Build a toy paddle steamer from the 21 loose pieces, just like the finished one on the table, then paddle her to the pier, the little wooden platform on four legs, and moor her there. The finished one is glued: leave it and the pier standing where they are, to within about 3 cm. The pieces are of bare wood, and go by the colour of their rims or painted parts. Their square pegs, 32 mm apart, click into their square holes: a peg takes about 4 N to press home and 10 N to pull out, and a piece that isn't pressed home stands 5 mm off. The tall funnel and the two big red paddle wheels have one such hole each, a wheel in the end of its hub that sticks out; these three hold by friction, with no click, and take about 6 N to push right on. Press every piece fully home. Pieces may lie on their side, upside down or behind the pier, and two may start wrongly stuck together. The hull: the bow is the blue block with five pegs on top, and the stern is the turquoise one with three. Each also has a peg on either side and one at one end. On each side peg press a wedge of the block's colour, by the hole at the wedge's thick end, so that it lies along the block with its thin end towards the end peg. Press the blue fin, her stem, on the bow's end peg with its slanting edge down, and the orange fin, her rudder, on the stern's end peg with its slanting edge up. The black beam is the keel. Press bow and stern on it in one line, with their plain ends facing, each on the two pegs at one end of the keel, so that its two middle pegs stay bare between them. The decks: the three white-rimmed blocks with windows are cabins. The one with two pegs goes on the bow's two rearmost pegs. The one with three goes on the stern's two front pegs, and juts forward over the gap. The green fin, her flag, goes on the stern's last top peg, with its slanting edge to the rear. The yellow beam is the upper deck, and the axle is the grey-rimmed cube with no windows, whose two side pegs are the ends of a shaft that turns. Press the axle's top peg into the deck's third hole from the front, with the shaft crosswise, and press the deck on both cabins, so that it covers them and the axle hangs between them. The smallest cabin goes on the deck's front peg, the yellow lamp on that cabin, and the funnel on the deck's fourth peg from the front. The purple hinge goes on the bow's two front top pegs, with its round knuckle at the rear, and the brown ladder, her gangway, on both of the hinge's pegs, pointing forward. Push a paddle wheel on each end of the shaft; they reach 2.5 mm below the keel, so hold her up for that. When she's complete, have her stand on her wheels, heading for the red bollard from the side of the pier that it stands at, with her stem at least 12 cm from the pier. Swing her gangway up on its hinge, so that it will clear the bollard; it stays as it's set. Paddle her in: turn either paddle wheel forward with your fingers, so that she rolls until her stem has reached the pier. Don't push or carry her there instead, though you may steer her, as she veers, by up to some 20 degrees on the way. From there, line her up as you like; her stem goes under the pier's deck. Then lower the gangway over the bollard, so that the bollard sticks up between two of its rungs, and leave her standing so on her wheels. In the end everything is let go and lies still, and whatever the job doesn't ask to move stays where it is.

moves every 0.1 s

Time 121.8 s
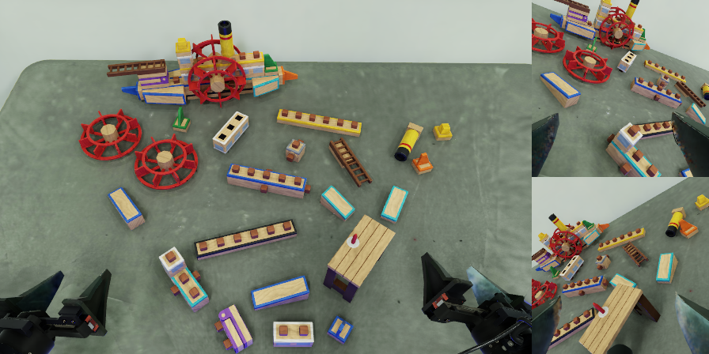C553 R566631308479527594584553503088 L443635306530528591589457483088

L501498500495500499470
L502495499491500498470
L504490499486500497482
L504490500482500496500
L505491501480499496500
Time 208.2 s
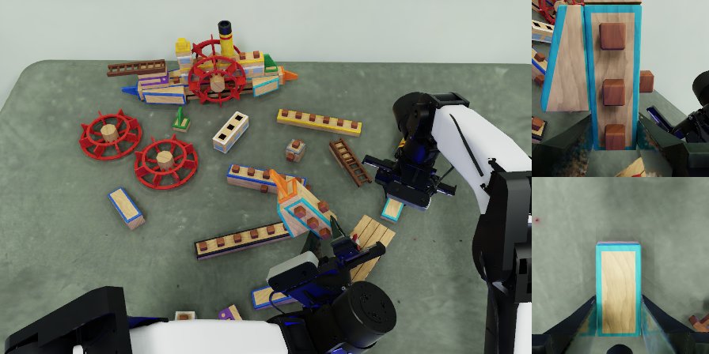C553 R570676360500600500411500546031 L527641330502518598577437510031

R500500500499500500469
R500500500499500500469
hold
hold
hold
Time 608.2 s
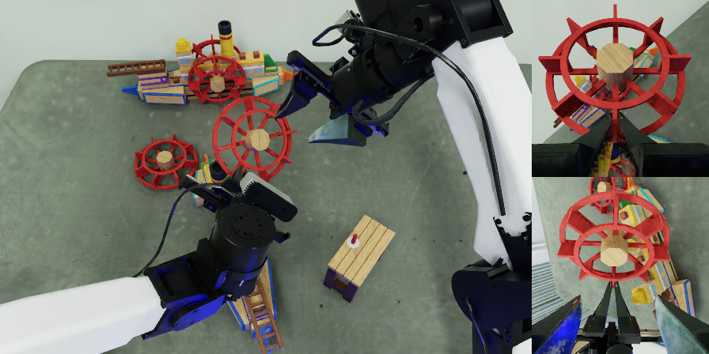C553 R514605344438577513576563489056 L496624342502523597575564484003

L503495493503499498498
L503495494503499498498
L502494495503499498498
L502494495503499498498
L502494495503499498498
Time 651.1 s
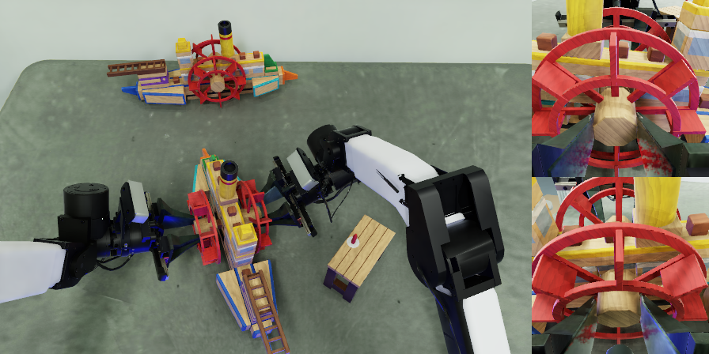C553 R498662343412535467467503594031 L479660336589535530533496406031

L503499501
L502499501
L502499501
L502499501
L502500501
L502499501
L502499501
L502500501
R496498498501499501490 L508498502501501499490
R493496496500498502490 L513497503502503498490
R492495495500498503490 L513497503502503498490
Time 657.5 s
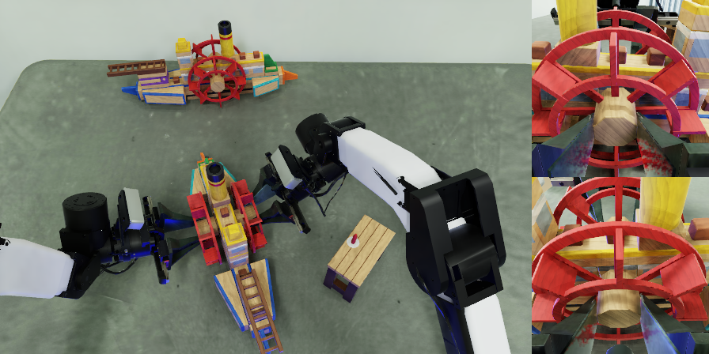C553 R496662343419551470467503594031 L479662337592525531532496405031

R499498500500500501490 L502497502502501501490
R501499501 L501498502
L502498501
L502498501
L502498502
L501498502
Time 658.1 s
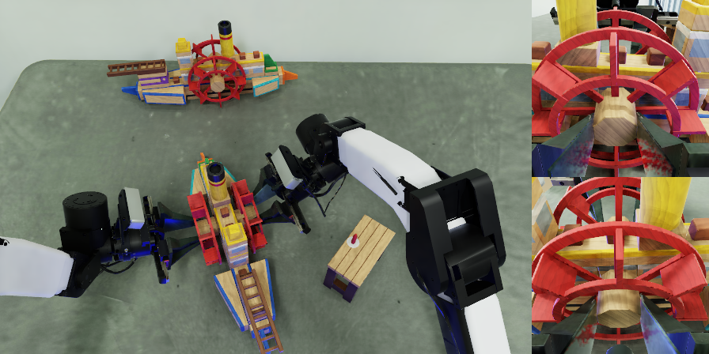C553 R496662343419550470467503594031 L479662337592525530532496405031

L502498502
L501498501
L501498501
L501498502
L501498502
L501498501
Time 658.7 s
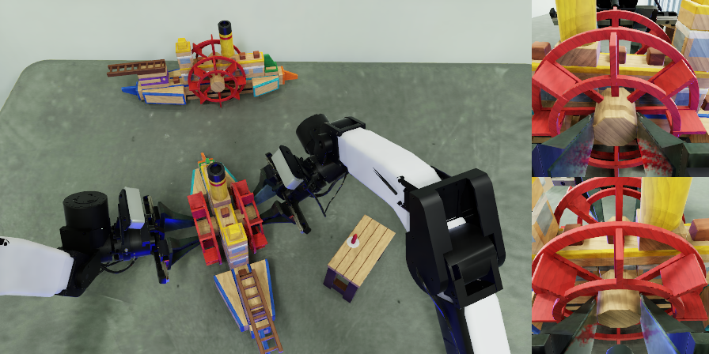C553 R496662343419550470466503594031 L479662337592525530532496405031

L501498501
L501498501
L501498501
R500499500500501500515 L501498501501500500516
R500499500500501500515 L501498501501500500516
R500499501500500500513 L500499501501500500513
R500499502 L497504499
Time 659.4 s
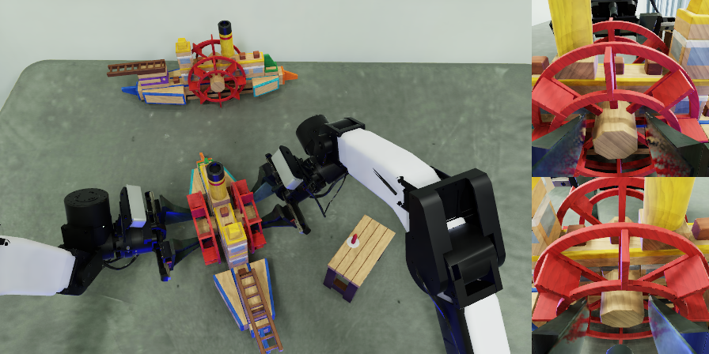C553 R496662343419550469467504594045 L480660338592524530531500405045

L497505499497499500500
L497505499497499500500
L497504499497499500500
R508496505 L489503497497499501500
R515492508 L482501495497499501500
R524484506499501495500 L473495492
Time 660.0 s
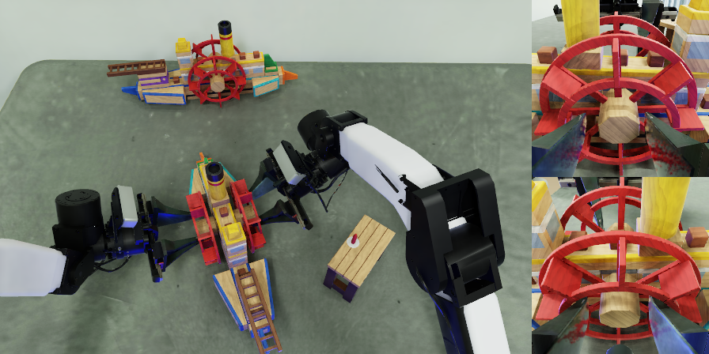C553 R497659344419549469466503594045 L476660337592525531532498405045

R529480503497502492500 L469492490499499501500
R521478490495503485500 L471488493497494504500
R512477478493503479500 L474485498495490507500
R506480473494504476506 L478484503493487509500
R505484471494505476506 L479486505492484510500
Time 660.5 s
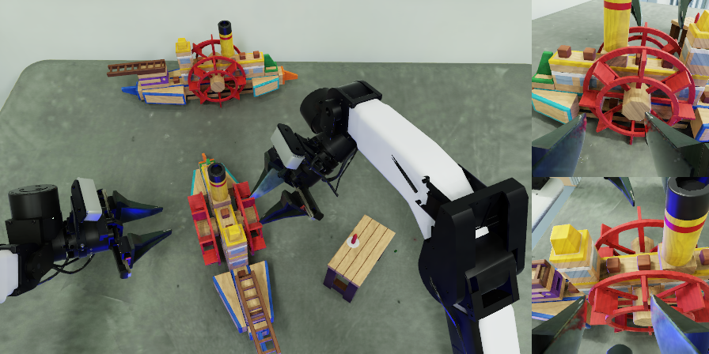C553 R500646336430563467470516594049 L463652337584534541545497411045

R508485472495508476500 L482488505493484510500
R510486472495509476500 L483489504493485509500
R512485473497511476500 L485490502493486507500
R514487475499512476500 L487491500494488506500
R516486476501513477500 L488492500496489505500
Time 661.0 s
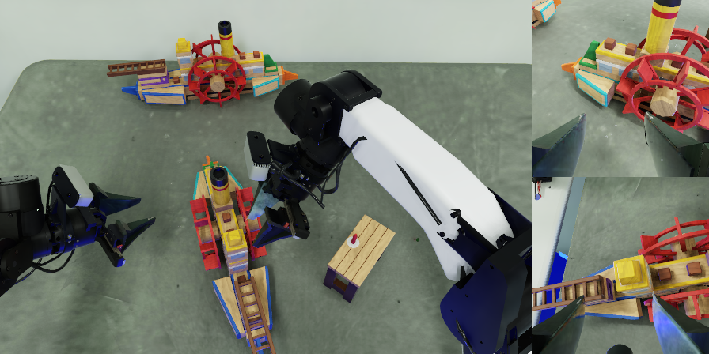C553 R500635320448580470488528595051 L456646338569548554563498422045

R517486477503514478500 L489492499497491505500
R520487478505516478500 L490492499497492504500
R521488479506518479500 L492493499497493503500
R521491481507519480500 L493494499498493502500
R521493483508520481500 L493494499499494502500
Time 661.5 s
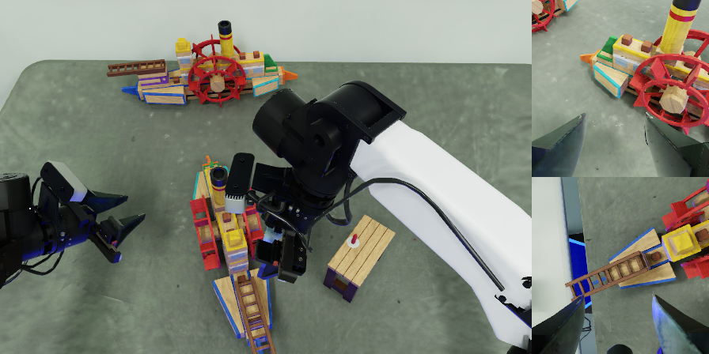C553 R505627305466593483515523596051 L453643337560553560571499429045

R521495485510521482500 L495496499499496502500
R521496488511521484500 L497499500
R520498491513522486500 L499499501
R519500493514522487500 L499498501
R516501496516522490500 L499498501
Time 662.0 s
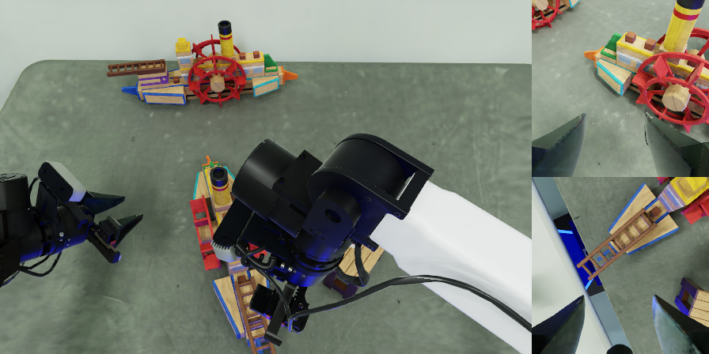C553 R510625293483599502542505591051 L452643337558554560572499431045

R515502499517522492500 L499498501
R512503501519522495500 L499498501
R510504501520522496500
R507506502521522499500
R505507503522522501500
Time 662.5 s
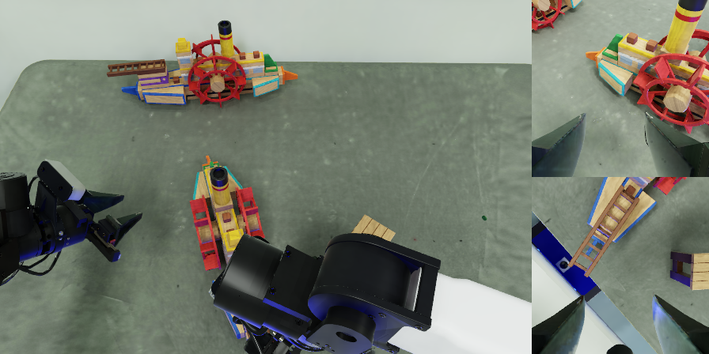C553 R513628286493596527564484575051 L452643337558554561573499431045

R502508503523521504500
R500509503523519506500
R498509502523518509500
R497508502524517511500
R497506501523515514500
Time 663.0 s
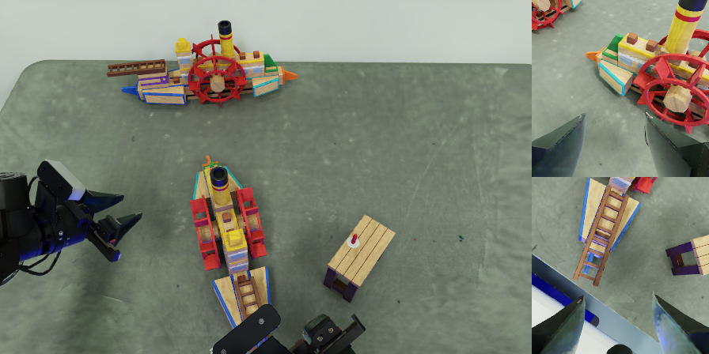C553 R511636279493585552580474554051 L452643337558554561573499431045

R498504502523514516500
R498501501522512518500
R498500501521511520500
R498498501519510522500
R499496502518509522500
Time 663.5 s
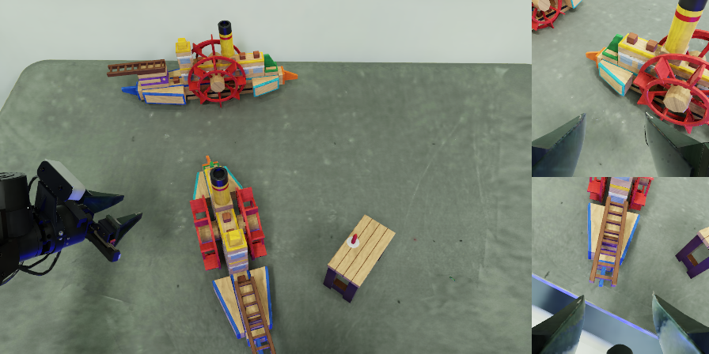C553 R510642273481568571591485539051 L452643337558554561573499431045

R499493506514507516500
R500494508512505515500
R500495508513505516500
R500494508511504513500
R499492512509504508500
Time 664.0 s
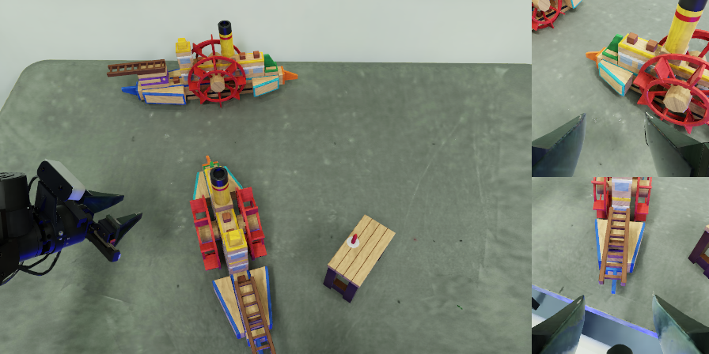C553 R510644271472557577593498536051 L452643337558554561573499431045

R499492516508504505500
R500493517507503503500
R500493517507503502500
R500493517507503502500
R501494514507503501500
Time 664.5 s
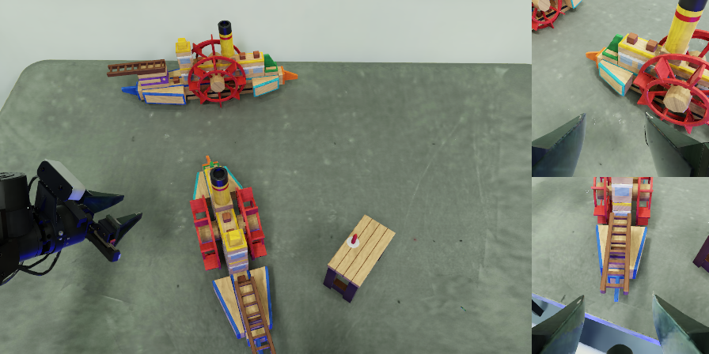C553 R509645274471556577594501535051 L452643337558554561573499431045

R502493512507503501500
R503492511507503501500
R503491511507503501500
R504491511507503501500
R504491511506503501500
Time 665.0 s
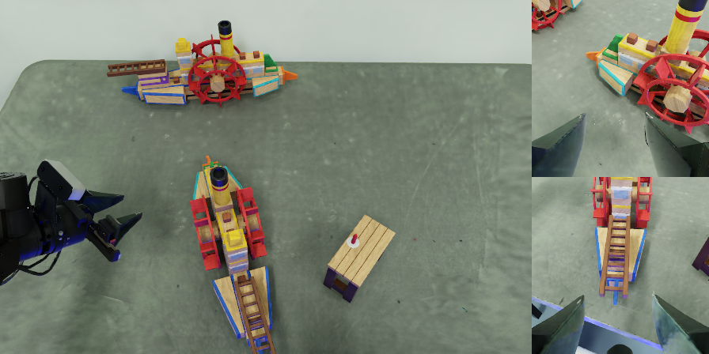C553 R509644275471555578594500535051 L452643337558554561573499431045

R503493509505503501500
R501496505504502501500
R501498503
R500499501
R500499501
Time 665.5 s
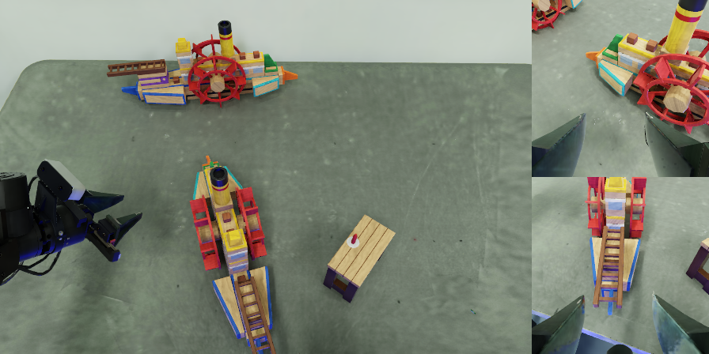C553 R509643277472551582595499533051 L452643337558554561573499431045

hold
R495504506500501501500
R490510511499502501500
R487513513499503501500
R487514512499502500500
R489514513
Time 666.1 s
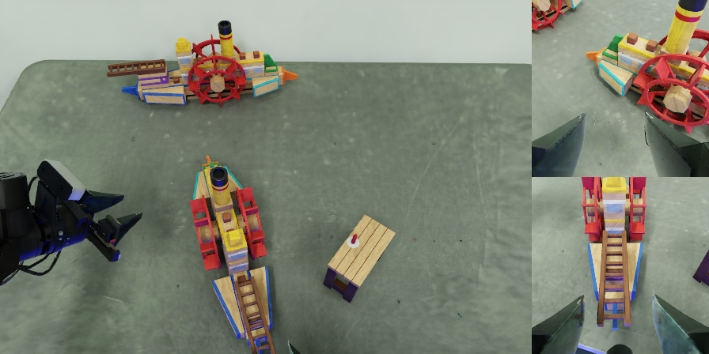C553 R505647283476550583596500527051 L452643337558554561573499431045

R491514514
R492512514
R493511512
R494507506
R495506505
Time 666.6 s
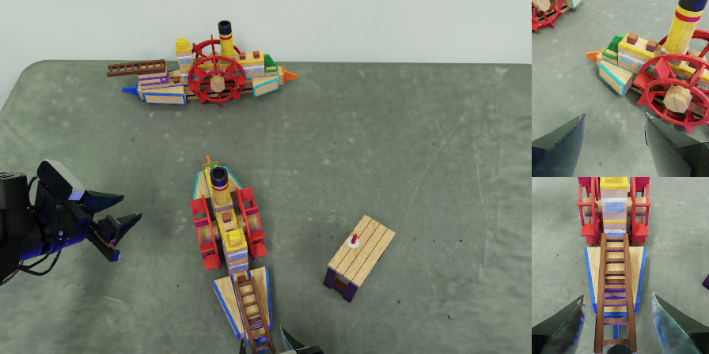C553 R503651289476550583596500527051 L452643337558554561573499431045

R495507506
R496507505
R496506503
R496506504
R496506504
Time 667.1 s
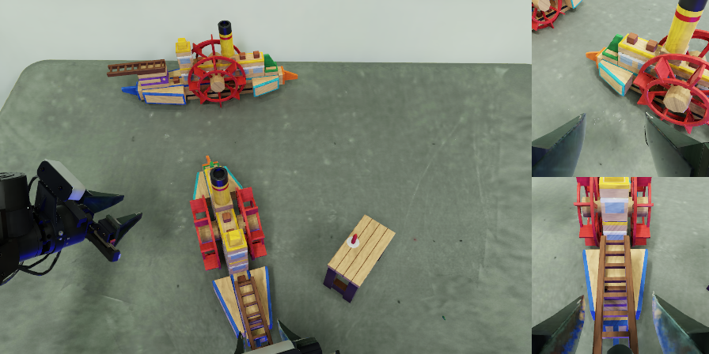C553 R502653292476550583596500527051 L452643337558554561573499431045

R496506503
R496506504
R497505502
R497503500
R498502498
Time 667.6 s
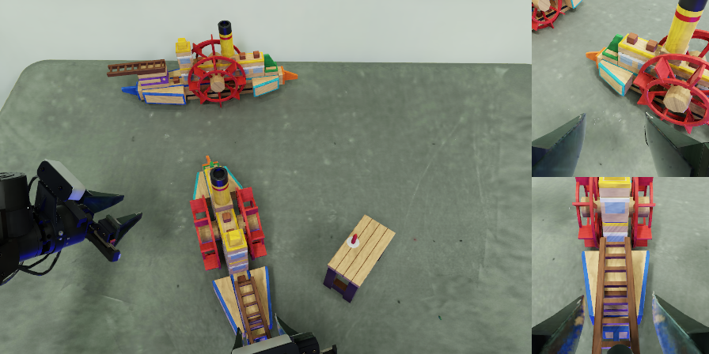C553 R502654294476550583596500527051 L452643337558554561573499431045

R498503498
R498503498498499500460
R498502498498499500460
R499502499499499500463
R499501499499500500469
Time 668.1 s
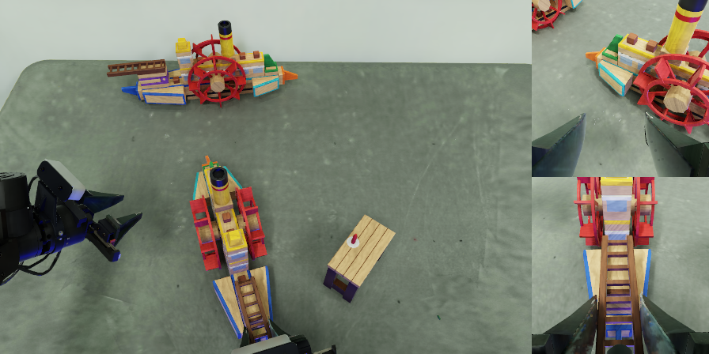C553 R502654293476551583596500528031 L452643337558554561573499431045

R499501499499500500469
R499501499499500500469
hold
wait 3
R498501506
R496501512
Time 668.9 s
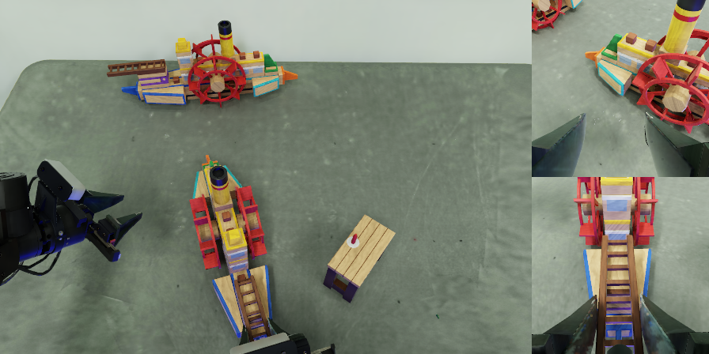C553 R501654294476551582596500528031 L452643337558554561573499431045

R495501520500498500490
R495501525
R495501528501497500490
R496500529501496500490
R498500529501495500490
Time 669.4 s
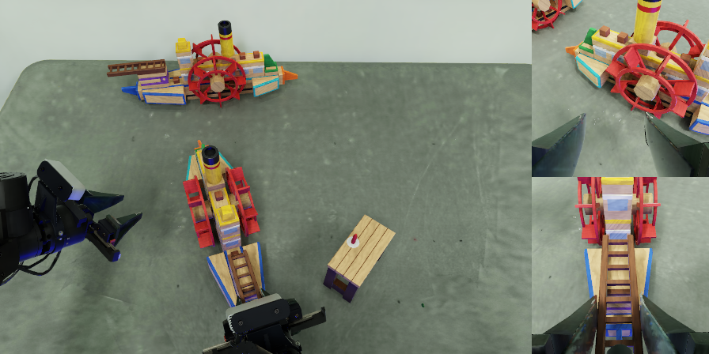C553 R499654305473552581595501531031 L452643337558554561573499431045

R500500529501495500490
R501500529501494500490
R502500529502493500490
R504500528502492499490
R505500529502491499490
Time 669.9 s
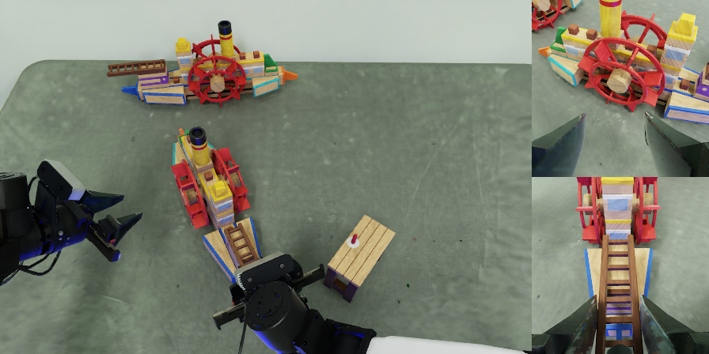C553 R499654317463552577591502542031 L452643337558554561573499431045

R506501529502491499490
R507500529502491499490
R507500529502491499490
R508501530502491499490
R508501530502490499490
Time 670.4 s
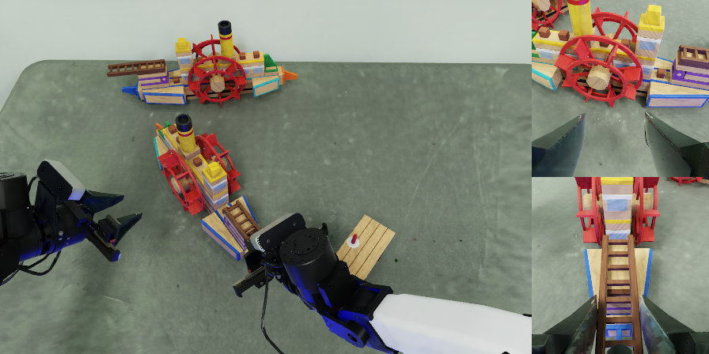C553 R500655331448551568580502560031 L452643337558554561573499431045

R507501530502490499490
R507501530502490499490
R507500529502491498490
R506501526502492498490
R505501524502494498490
